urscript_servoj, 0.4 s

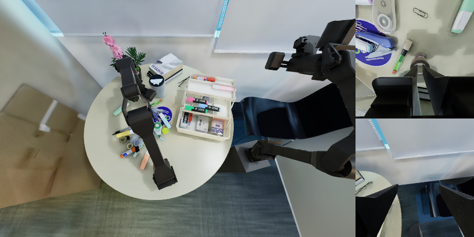R joints -22 70 74 -44 -1 1, 328 -360 285, 71 -27 -64, -38 -93 -2, 86. L joints 7 132 116 -69 5 -129, 465 279 66, 9 -7 -99, 69 72 1, 12. Camera 12 182 652, 41 -10 -91, -23 -97 1
servoj([-0.3814, 1.2227, 1.2968, -0.7758, -0.0104, 0.0197]) # right
rq_move(0) # right
servoj([0.1301, 2.3004, 2.0183, -1.2122, 0.0868, -2.2454]) # left
rq_move(221) # left

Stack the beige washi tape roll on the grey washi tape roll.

servoj([0.1299, 2.3420, 2.0749, -1.2251, 0.0880, -2.2407]) # left
rq_move(191) # left
